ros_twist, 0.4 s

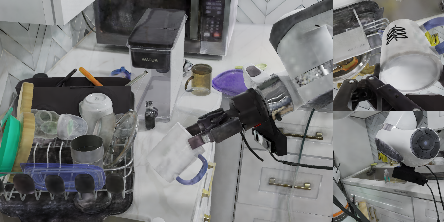R 447 -58 190, 38 85 -37, -77 51 38, 82. Camera -69 412 689, 66 -53 -53, -63 -78 0

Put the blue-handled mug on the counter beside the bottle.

twist: {linear: {x: 0.012, y: 0.011, z: -0.170}, angular: {x: 0.07, y: -0.02, z: 0.02}}
gripper: {position: 0.041}
